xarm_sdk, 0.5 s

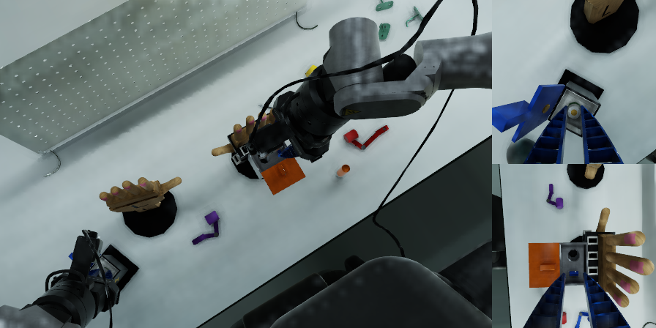R 330 -153 206, 5 33 -94, 100 -3 4, 24. L 314 277 76, 23 -19 -95, -64 -77 0, 18. Camera 189 9 1055, 17 -10 -98, -53 -85 0
right.set_servo_cartesian([330.2, -153.3, 206.3, 177.6, -19.6, 89.2])
right.set_gripper_position(204)
left.set_servo_cartesian([314.0, 277.3, 75.9, 179.8, -17.4, -39.7])
left.set_gripper_position(147)

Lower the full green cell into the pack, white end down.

right.set_servo_cartesian([303.3, -104.5, 263.0, 183.0, -51.4, 88.4])
right.set_gripper_position(267)
left.set_servo_cartesian([315.0, 276.7, 119.7, 179.9, -17.5, -39.8])
left.set_gripper_position(74)
